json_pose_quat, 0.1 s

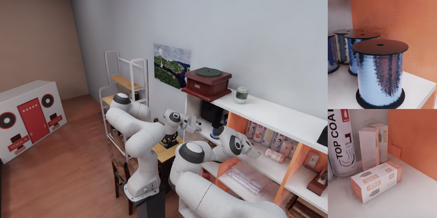R 583 -7 92, 71 -49 -51, -57 -82 0, 78. L 523 390 73, 63 -70 -34, -74 -67 0, 77. Camera -411 -365 842, 54 70 -47, 79 -61 0
{"right": {"position": [0.583, -0.007, 0.092], "rotation": [0.147, 0.831, -0.258, 0.471], "gripper": 0.078}, "left": {"position": [0.523, 0.390, 0.073], "rotation": [0.235, 0.748, -0.330, 0.526], "gripper": 0.077}}

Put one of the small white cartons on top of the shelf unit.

{"right": {"position": [0.634, -0.021, 0.068], "rotation": [0.151, 0.839, -0.299, 0.430]}, "left": {"position": [0.524, 0.391, 0.073], "rotation": [0.235, 0.747, -0.330, 0.527], "gripper": 0.078}}
